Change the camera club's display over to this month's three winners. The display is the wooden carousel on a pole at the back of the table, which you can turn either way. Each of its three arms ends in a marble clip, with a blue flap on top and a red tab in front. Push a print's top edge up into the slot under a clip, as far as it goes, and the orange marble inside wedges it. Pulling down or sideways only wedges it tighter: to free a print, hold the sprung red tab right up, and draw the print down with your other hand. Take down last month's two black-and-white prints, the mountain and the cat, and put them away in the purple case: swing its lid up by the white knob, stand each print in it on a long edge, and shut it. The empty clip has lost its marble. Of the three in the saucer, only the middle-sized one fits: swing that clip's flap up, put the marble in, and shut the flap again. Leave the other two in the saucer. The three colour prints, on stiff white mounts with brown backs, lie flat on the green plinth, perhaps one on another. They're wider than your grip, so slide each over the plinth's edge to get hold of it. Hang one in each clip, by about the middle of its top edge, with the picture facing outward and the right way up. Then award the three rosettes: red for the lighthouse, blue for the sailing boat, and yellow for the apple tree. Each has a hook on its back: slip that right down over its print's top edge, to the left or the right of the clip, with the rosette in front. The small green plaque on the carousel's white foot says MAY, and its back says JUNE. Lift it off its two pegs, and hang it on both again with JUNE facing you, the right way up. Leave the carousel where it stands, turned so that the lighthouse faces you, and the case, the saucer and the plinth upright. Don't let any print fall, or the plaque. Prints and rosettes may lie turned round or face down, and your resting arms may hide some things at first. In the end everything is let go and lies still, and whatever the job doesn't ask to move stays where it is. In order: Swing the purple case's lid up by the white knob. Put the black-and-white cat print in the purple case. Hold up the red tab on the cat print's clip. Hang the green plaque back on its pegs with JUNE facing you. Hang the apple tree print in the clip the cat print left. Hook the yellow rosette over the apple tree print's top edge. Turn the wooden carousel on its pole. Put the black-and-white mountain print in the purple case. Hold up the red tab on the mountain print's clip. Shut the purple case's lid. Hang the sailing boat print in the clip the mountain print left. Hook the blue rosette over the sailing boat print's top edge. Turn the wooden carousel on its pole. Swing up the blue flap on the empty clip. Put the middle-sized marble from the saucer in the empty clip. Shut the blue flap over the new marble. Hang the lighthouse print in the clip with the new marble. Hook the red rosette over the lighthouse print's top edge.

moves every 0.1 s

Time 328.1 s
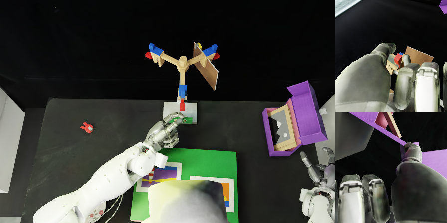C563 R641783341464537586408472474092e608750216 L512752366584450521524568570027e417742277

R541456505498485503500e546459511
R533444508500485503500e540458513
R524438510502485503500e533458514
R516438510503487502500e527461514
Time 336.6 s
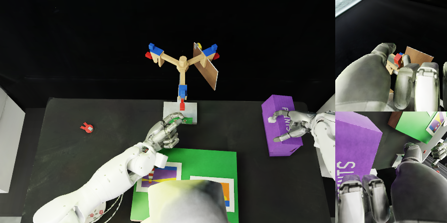C563 R604767359454587483478471407092e629713261 L512752366584450521524568570027e417742277

R499505500501498498500
R500504500501498498500
R500504500500498498500
R500504500500498498500
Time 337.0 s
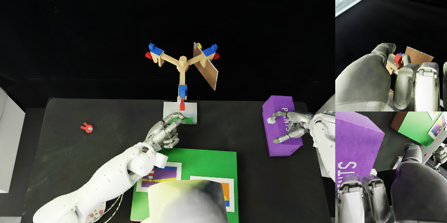C563 R604769359457589483480472406092e629713262 L512752366584450521524568570028e417742277

R500503500
R500502500500498499500
R500503500500498498500
R499503501500498498500
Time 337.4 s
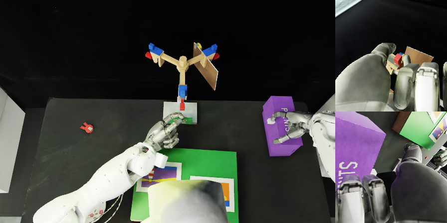C563 R604770359459590482482472406092e628713262 L512752366584450521524568570028e417742277

R499503501
R499503500501498499500
R500504500501498498500
R500504500500498498500
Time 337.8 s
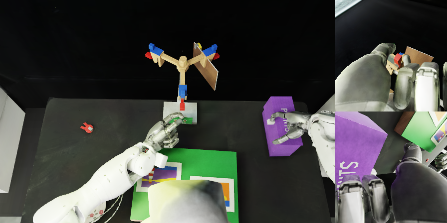C563 R605771359462591481483474405092e628714263 L512752366584450521524568570028e417742277

R500503500
R499502500500499499500
hold
hold
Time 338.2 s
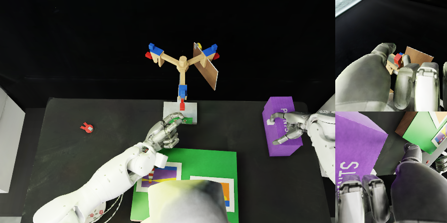C563 R604772359464591481484474405092e628714263 L512752366584450521524568570028e417742277

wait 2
R496489501e501497499
R487468500e503493498
R487464498e503492496
R495483499e502496498
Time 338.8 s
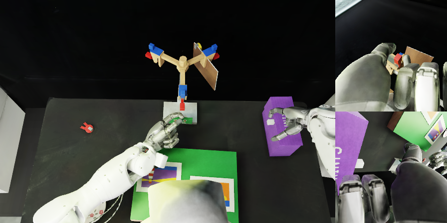C563 R600762359464591481484474405092e629712262 L512752366584450521524568570028e417742277

R500497500
hold
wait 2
R491505497500497499500e499502501
R468519489499488497500e497506504
